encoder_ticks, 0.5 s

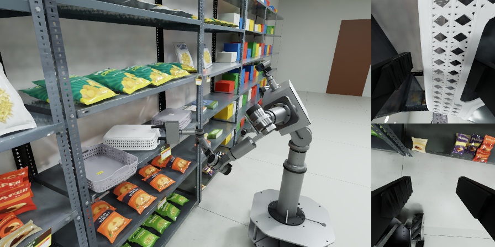R joints 117 -89 -58 -78 10 52 -10, 525 -426 -424, 32 -3 -95, 0 -100 3, 72. L joints 12 70 -46 -73 45 77 3, 900 332 64, 94 34 -5, -4 -2 -100, 72. Base. Head 26 32. Camera 205 1488 615, 36 -87 -34, -92 -38 0
3381,1038,1388,1160,2166,2639,1937,72,2187,2845,1522,1212,2564,2929,2083,72,0,0,2048,2341,2415

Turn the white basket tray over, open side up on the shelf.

3381,1038,1388,1160,2166,2639,1937,72,2187,2845,1522,1213,2566,2929,2085,29,0,0,2048,2340,2413
